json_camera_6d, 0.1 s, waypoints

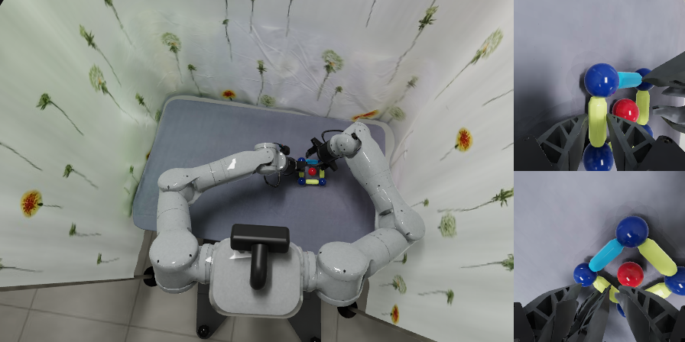R 218 -37 1220, -38 27 88, 59 81 1, 42. L 181 0 1256, 59 16 79, 80 -16 -57, 18. Camera 1216, 1 -31 -95
{"right": {"position": [0.218, -0.037, 1.220], "rotation": [0.715, -0.520, 0.466, 0.586, 0.810, 0.005], "gripper": 0.042}, "left": {"position": [0.181, 0.000, 1.256], "rotation": [-0.030, -0.975, 0.221, 0.803, -0.155, -0.575], "gripper": 0.018}}

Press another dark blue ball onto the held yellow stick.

{"right": {"position": [0.255, -0.014, 1.195], "rotation": [0.615, -0.619, 0.488, 0.695, 0.718, 0.036], "gripper": 0.041}, "left": {"position": [0.182, -0.001, 1.256], "rotation": [-0.032, -0.975, 0.221, 0.803, -0.156, -0.575], "gripper": 0.004}}
